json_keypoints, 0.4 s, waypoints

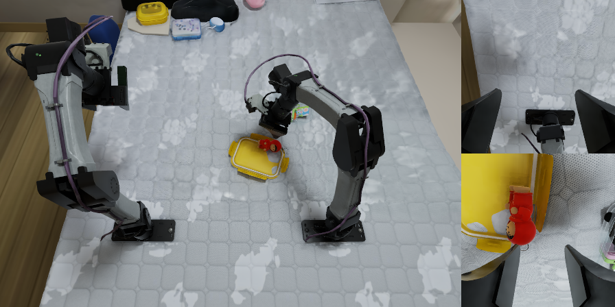R 345 -137 94, 2 30 -95, 98 -19 -3, 53. L 279 363 313, 46 2 -89, 2 -100 -1, 87. Camera -169 36 889, 46 -1 -89, 0 -100 1
{"right": {"points": [342.5, -172.5, 208.2, 309.8, -129.9, 94.9, 381.1, -144.0, 92.4]}, "left": {"points": [224.5, 360.3, 419.4, 280.6, 309.0, 312.2, 278.3, 416.0, 313.3]}}

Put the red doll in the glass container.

{"right": {"points": [321.8, -155.4, 221.2, 294.5, -108.3, 108.4, 364.9, -121.8, 108.5]}, "left": {"points": [224.4, 360.2, 419.5, 280.4, 308.9, 312.3, 278.2, 415.8, 313.4]}}
